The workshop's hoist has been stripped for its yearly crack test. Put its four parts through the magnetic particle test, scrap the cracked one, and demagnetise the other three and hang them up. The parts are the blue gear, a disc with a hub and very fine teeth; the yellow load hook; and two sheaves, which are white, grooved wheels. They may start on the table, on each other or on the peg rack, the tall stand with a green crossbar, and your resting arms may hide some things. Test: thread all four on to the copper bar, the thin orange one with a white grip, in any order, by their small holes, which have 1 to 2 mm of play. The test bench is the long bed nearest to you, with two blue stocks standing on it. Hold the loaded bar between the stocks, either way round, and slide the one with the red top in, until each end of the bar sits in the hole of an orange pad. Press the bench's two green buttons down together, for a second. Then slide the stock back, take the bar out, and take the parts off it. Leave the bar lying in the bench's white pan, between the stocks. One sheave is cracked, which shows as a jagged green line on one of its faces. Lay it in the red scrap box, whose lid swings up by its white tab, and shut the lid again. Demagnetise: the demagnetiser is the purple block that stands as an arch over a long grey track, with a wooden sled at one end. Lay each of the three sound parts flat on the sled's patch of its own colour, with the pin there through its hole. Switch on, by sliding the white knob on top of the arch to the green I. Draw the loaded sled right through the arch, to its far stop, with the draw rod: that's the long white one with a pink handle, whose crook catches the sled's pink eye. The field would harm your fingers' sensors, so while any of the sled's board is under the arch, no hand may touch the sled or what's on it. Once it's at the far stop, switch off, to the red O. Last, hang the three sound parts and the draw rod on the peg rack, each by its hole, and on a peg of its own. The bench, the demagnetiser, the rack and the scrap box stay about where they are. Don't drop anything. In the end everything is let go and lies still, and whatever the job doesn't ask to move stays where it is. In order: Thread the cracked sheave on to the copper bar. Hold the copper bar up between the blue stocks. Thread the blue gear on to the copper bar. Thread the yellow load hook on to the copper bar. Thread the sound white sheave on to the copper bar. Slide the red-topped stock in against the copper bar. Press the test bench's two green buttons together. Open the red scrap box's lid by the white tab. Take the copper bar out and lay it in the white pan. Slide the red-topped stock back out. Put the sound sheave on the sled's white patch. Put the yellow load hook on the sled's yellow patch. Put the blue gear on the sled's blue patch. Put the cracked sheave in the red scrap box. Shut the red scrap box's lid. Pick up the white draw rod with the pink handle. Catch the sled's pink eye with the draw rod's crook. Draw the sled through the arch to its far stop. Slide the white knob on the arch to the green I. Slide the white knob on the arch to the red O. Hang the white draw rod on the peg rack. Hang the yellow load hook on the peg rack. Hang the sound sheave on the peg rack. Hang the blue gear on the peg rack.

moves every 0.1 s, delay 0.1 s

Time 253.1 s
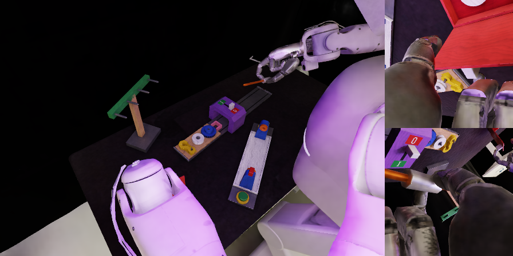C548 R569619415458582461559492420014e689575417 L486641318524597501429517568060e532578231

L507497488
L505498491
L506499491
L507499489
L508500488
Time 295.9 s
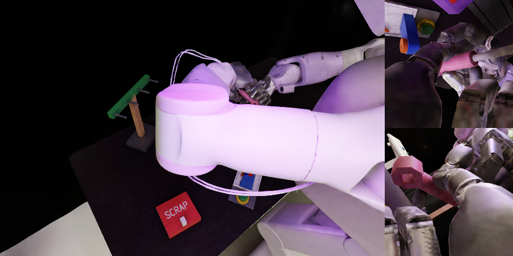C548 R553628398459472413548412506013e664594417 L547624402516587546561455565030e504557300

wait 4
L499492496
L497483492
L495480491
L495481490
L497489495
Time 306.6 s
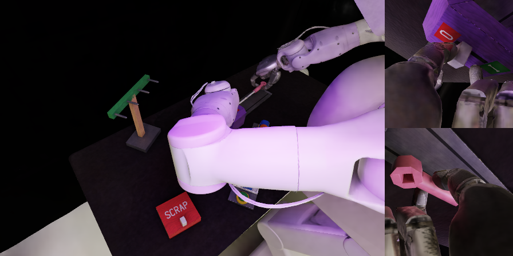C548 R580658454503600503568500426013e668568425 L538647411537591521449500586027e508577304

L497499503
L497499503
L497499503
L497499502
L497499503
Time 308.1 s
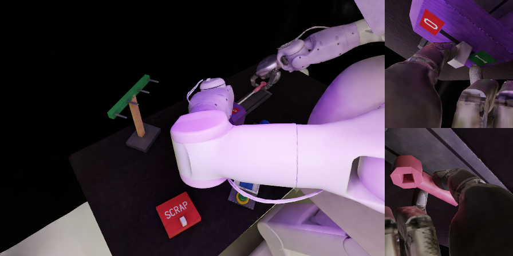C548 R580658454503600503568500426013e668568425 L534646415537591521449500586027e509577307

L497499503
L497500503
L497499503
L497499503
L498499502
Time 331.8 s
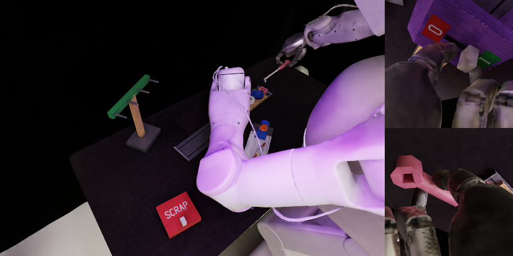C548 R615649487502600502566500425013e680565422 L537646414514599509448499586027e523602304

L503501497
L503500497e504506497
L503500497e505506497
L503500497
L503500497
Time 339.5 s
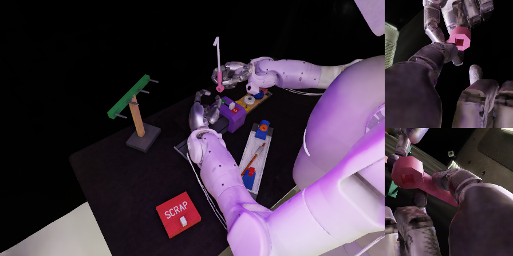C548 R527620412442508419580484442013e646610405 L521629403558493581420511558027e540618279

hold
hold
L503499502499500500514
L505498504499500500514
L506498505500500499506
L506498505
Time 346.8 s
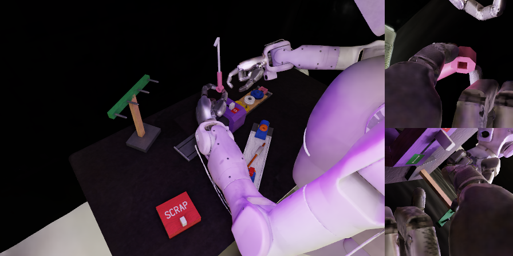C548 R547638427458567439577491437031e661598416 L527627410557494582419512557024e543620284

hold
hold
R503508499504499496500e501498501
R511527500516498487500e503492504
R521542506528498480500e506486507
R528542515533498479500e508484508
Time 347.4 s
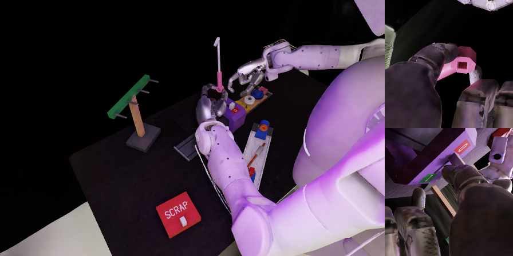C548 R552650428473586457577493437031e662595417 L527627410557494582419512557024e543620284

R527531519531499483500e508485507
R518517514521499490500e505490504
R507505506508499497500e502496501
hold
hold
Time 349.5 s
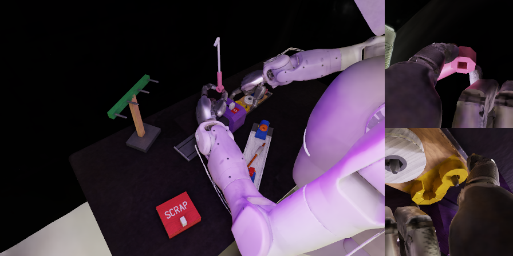C548 R560667435489598486578500437083e662593418 L527627410557494582419512557024e543620284

R500500500500500500460
R500500500500500500460
R500500500500500500460
R500500500500500500460
R500480500
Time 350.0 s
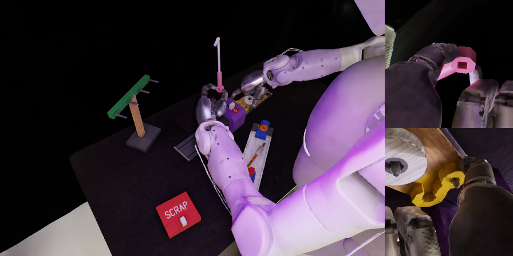C548 R560667435489598486578500437071e662593418 L527627410557494582419512557024e543620284

R500460500
R500474501
R500495501
hold
hold
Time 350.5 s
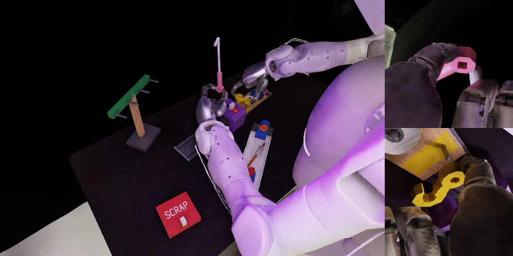C548 R560657435489598486578500437071e665590419 L527627410557494582419512557024e543620284

hold
L500499500500500499490e500500500
L500496500501501497490e500500500
L501494501502501495490e499500501
L501490502503500493490e499500501
L500487502503501490490e499500501
L500484502504501488490e499499502
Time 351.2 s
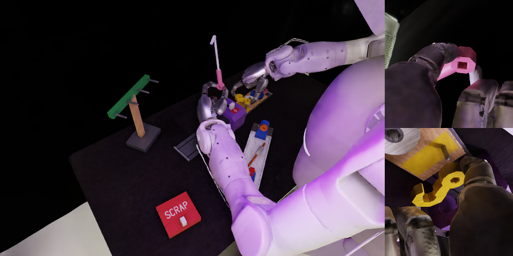C548 R560657435489598486578500437071e664590419 L528623411557484581422519559024e542620284

L501482502505502486490e499499502
L500481502506502484490e499499503
L500479502506502483490e499499503
L499478502506503482490e499499503
L498478501507503480490e498499504
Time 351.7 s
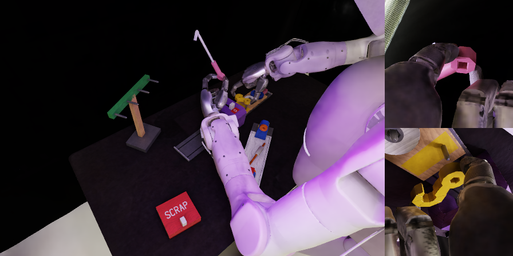C548 R560657435489598486578500437071e664590419 L527612412551458575432535565024e542619285

L498479501507503479490e498499504
L497479501507504478490e499499504
L496479500508505477490e499499504
L496481500507505477490e498499504
L495483500507504477490e498499504
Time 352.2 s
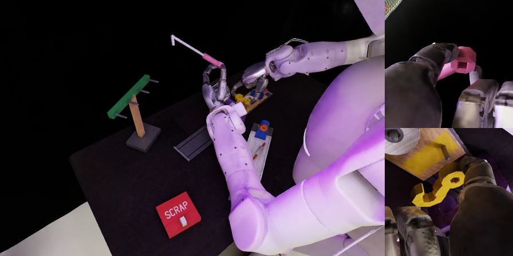C548 R560657435489598486578500437071e664590419 L525601412531430564456549575024e541619287

L494486501507504476490e498499505
L494487501507505476490e498499505
L494489501507505477490e498499504
L494491501506505477490e498499504
L494493501505505477490e499499503
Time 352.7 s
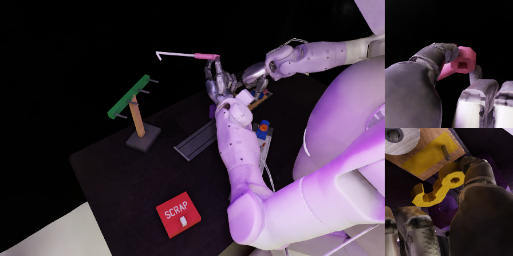C548 R560657435489598486578500437071e664590419 L521595412499415552487552585024e540618289

L495496502505505477490e499499504
L497498503505505478490e498499504
L497500503504505480490e498499504
L498501503504504481490e499499503
L499502503503504482490e499499503
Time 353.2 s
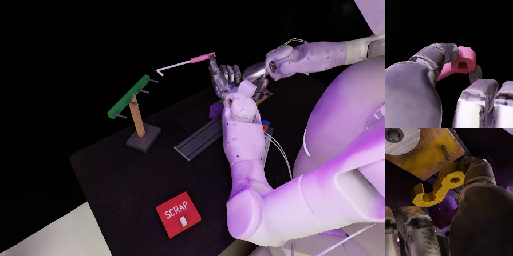C548 R560657435489598486578500437071e664590419 L519594413471416546512545588024e539618291

L500502503502504483490e499499502
L500503503502503485490e499499502
L500503503502503487490e499499503
L501503502502503489490e499499502
L502502502501502492490e499499502
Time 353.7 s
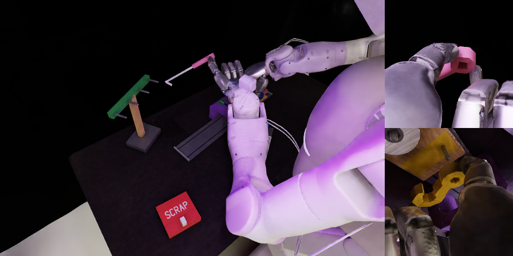C548 R560657435489598486578500437071e664590419 L519596415451426546530535589024e539617292

L501501502501501494490e499499501
L500501501500501497490e500500501
Le500500500
hold
hold
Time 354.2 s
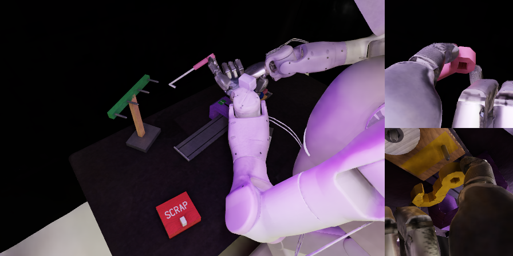C548 R560657435489598486578500437071e664590419 L519597415446429546534532589024e538617292

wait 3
L499500500500500499490e500500500
L495502500500500497490e498499500
L489504499500499495490e495497499
L483505498499499492490e491495498
L479506497499499490490e489493497
L476508497499499488490e488492497
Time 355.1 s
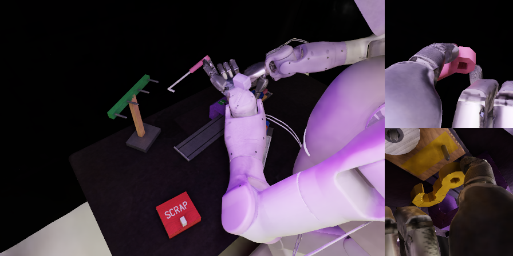C548 R560657435489598486578500437071e664590419 L513599415439436546536529589024e536615292

L473509496498498486490e486491496
L471509494498498485490e485490496
L470509493499498485490e485489495
L470509493499497484490e484487495
L471509492498497483490e484487495
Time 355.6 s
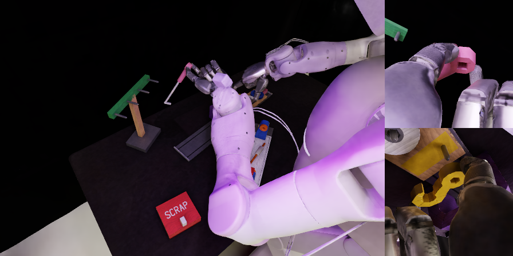C548 R560657435489598486578500437071e664590419 L498604412422457545541520589024e528610289

L472508491498497483490e485487494
L474507490499497483490e486486494
L476507490500497484490e487486494
L479506490499496485490e488487494
L482505490499497486490e489488495
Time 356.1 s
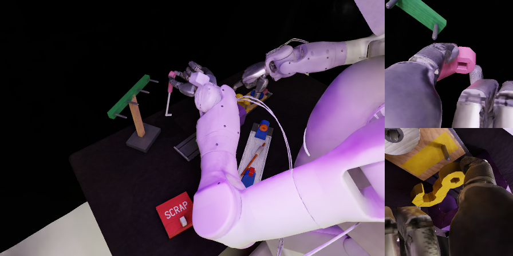C548 R560657435489598486578500437071e664590419 L483610406409488541540508591024e520602286

L485503491500497487490e491489494
L487502492500497489490e492490496
L490502494500498492490e494492496
L493501495500499494490e496494497
L496500497500499496490e498497498
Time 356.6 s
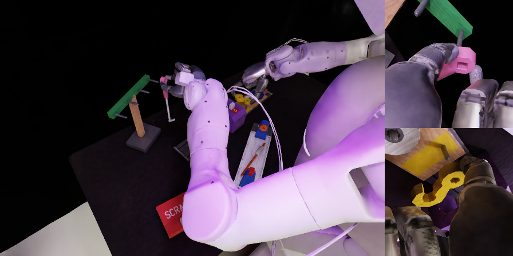C548 R560657435489598486578500437071e664590419 L478611403407505537537501593024e516598284

Le499499500
hold
hold
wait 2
L499502500
L499503501
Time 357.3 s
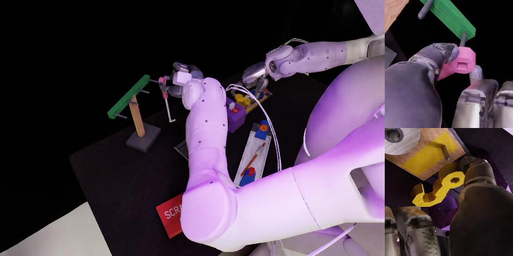C548 R560657435489598486578500437071e664590419 L477611402407507537537500593024e516597283

L499503502500501500490
L499503502
L499503502500502500490
hold
L498500501
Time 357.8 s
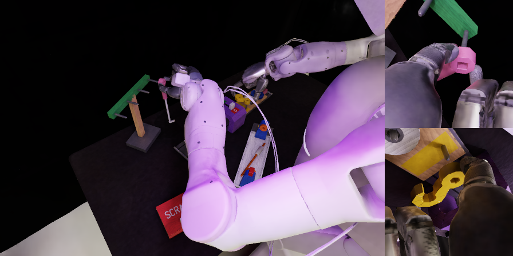C548 R560657435489598486578500437071e664590419 L476613403408507539539500592024e516597284

L497500501
L497500501e496495502
L497501502e496495502
L496500502
L498500502
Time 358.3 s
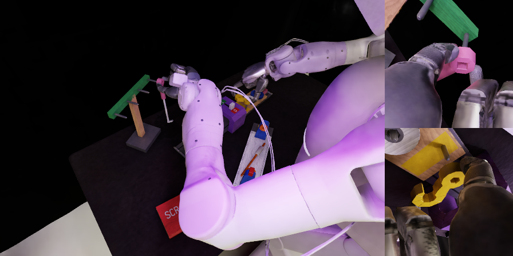C548 R560657435489598486578500437071e664590419 L475613403408507539539500592024e515596284

L498500502
L497500501
L496500501
L500500500
L500500500
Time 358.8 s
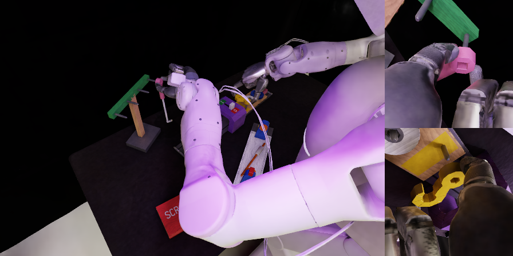C548 R560657435489598486578500437071e664590419 L474613404408507539539500592024e515596285

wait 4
L500499500
L501498501
L499499501
L497500501
L497500501
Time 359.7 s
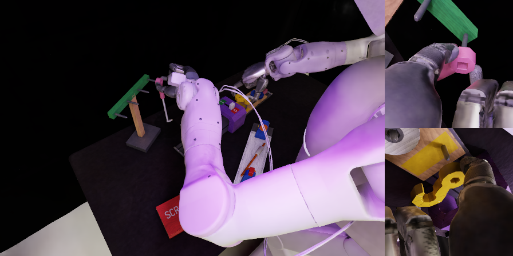C548 R560657435489598486578500437071e664590419 L473613405408507539539500592024e515596285

L497500501
L496500501
L496500501
L498500500
hold
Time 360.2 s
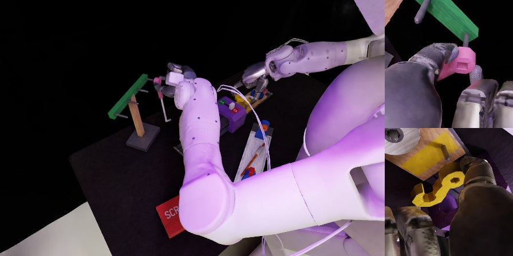C548 R560657435489598486578500437071e664590419 L472613405408507539539500592024e515596286

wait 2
L501499499
L503499498
L504500497
L503500497
L504501498
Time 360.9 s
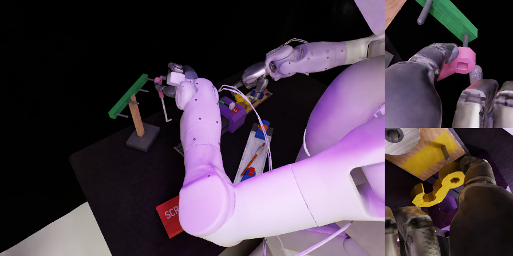C548 R560657435489598486578500437071e664590419 L473613404408507539539500592024e515595285

L504501498
L503501499
L503501499
L504501498
L504501498
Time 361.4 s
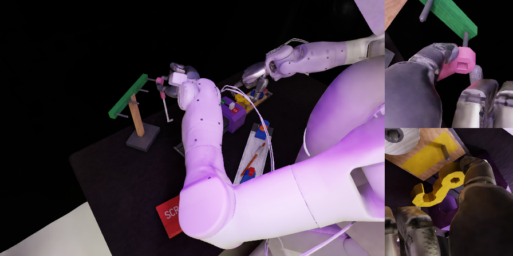C548 R560657435489598486578500437071e664590419 L475612404408507539539500592024e515596284

L504501498
L504501498
L504501498
L504501498
L503501499
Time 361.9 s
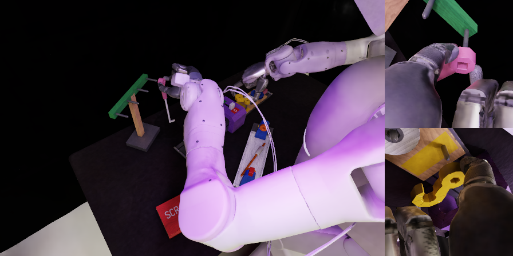C548 R560657435489598486578500437071e664590419 L476612403408507539539500592024e515596283

L503501499
L502501499
L501502500
L501502500
hold
hold
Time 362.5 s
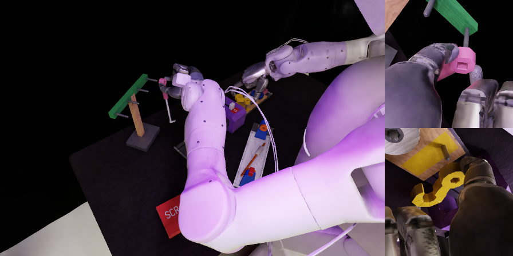C548 R560657435489598486578500437071e664590419 L477612402408507539539500592024e515596283

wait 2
L499501501
L498501503500499500490
L499500504
L498500503500499500490
L498501502500498501490
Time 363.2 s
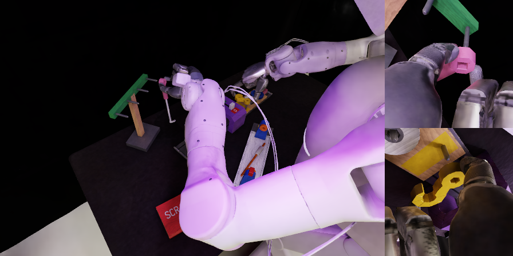C548 R560657435489598486578500437071e664590419 L477613403408507538538500593024e515596284

L499500502
L498500502
L497500503
L498500503500499500490
L499500503
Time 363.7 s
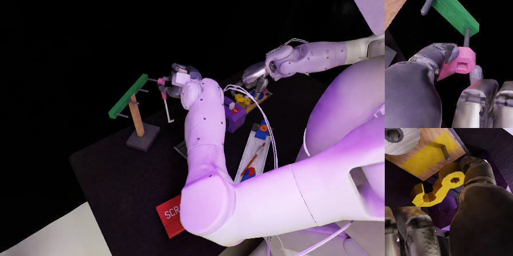C548 R560657435489598486578500437071e664590419 L476613404407507536536500593024e515596286

L498501503501499501490
L498500502
L498499501e496494502
L497499502e496494503
L496499502
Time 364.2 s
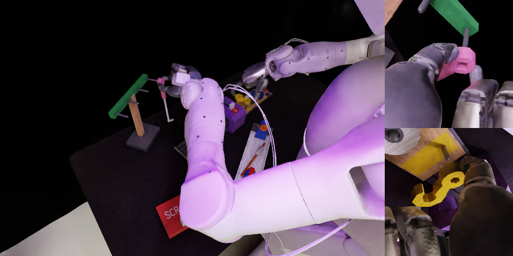C548 R560657435489598486578500437071e664590419 L475614405406506535535500594024e515596287

L497500502
L497500502
L498499501
L498499501
L497499502
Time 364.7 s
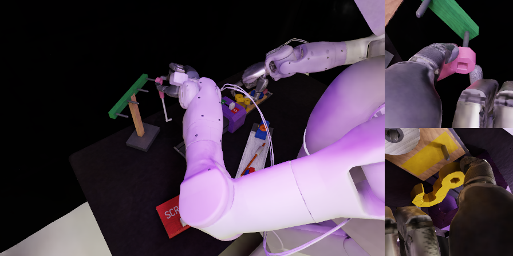C548 R560657435489598486578500437071e664590419 L473614406406506535535500594024e515595288

L497499502
L497499502
L497500502
L498500501
L498499501
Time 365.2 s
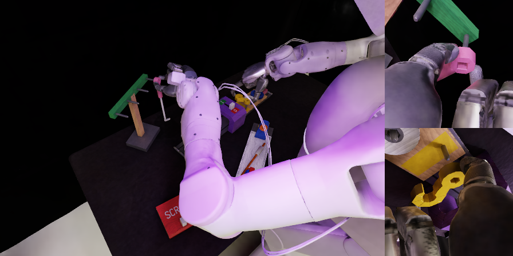C548 R560657435489598486578500437071e664590419 L472614407406506535535500594024e514595289

L497499502
L497499502
L497499502
L497499502
L498499501
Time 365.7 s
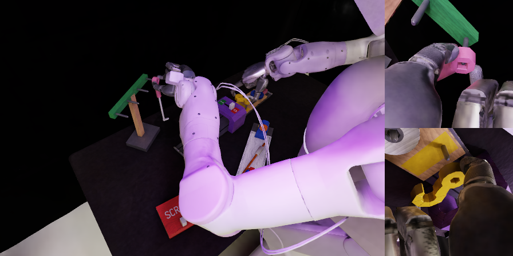C548 R560657435489598486578500437071e664590419 L470614407406506535535500594024e514595290

L498500501
L497500502
L497499502
L497499502
L497499502
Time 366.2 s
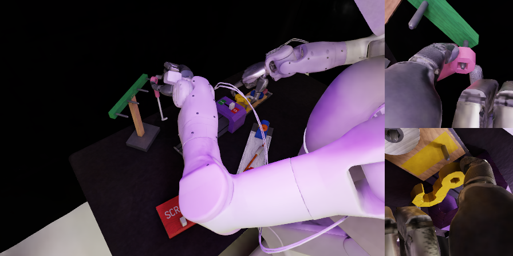C548 R560657435489598486578500437071e664590419 L468614408406506535535500594024e514595290

L498499501
L498499501
L497500502
L497499502
L497499502
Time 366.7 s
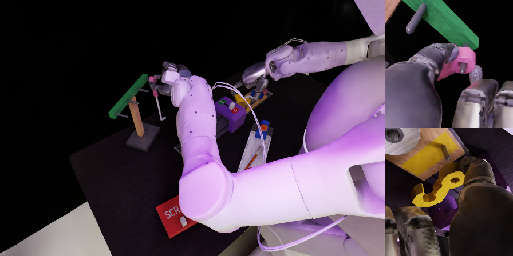C548 R560657435489598486578500437071e664590419 L467614408406506535535500594024e514595291

L497499502
L498499501
hold
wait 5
L500500500500499500518
L500500500500499500518
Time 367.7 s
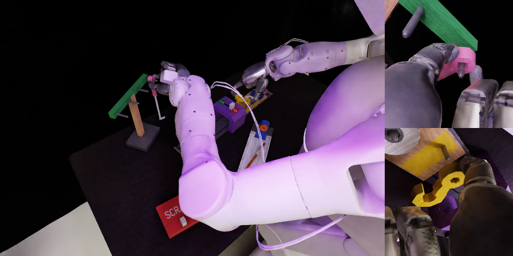C548 R560657435489598486578500437071e664590419 L466614409406506535535500594024e514594292

L500500500500500500513
hold
hold
hold
hold
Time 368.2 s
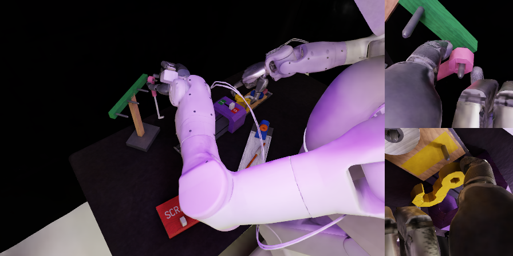C548 R560657435489598486578500437071e664590419 L466614409406506535535500594037e514595292

hold
hold
hold
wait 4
L508500498e501502497
L526498491e502505488
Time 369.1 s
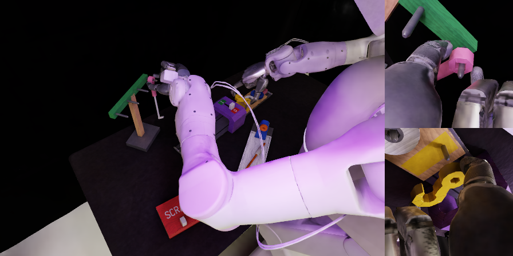C548 R560657435489598486578500437071e664590419 L467614409406506535535500594037e514595291

L537497485e503506482
L529498486e503505485
L512499494e501502494
L502500499
hold
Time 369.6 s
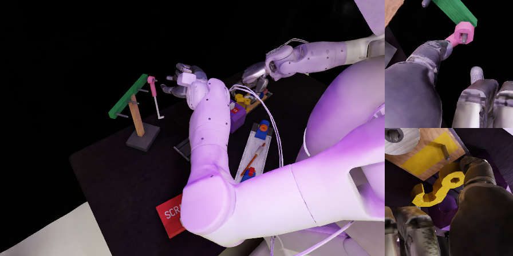C548 R560657435489598486578500437071e665589420 L479613404406506535535500594037e516597286

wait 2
R500485500
R500470500
R501481501
R501496500
hold
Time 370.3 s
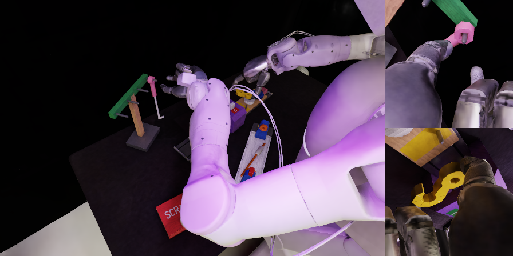C548 R560649435489598486578500437071e666587420 L479613404406506535535500594037e515597286

hold
hold
R492496500497501500490e493501501
R471482496489503502490e476504501
R447463486480504505490e457505500
R434448474472502506490e445504498
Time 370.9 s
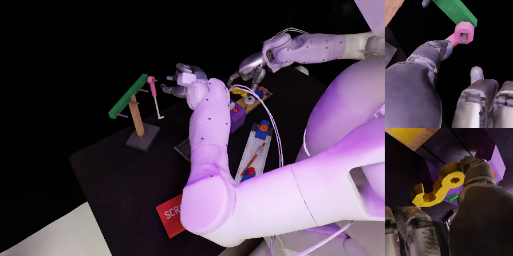C548 R551643433486596474576493435071e659588420 L479613404406506535535500594037e515597286

R435441465469499507490e443501494
R448445463473497508490e453499492
R469463474482497505490e471499493
R488486490493498502490e488499497
R498498498
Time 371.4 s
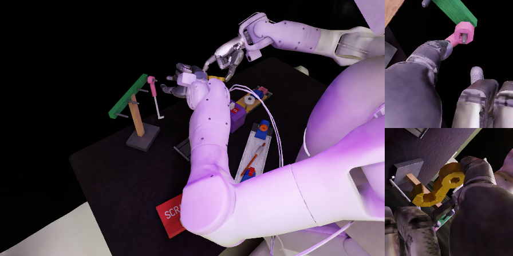C548 R526619418479573436578473444071e637588417 L479613404406506535535500594037e515597286

hold
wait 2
L501502501501501503500e500500500
L504506503502503510500e501501500
L512510505504506518500e502503500
L525514507505511524500e503504500
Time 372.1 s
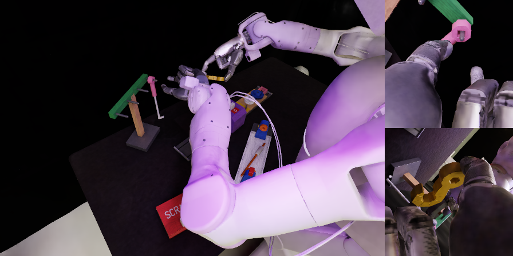C548 R526619418479573435579474444071e636588417 L482615405409489539539503592037e516597286

L539518507505517528500e503504500
L551520505506522527500e503503500
L557522500505523523500e502503500
L551521496503520518500e502503499
L533514496501513511500e501502499
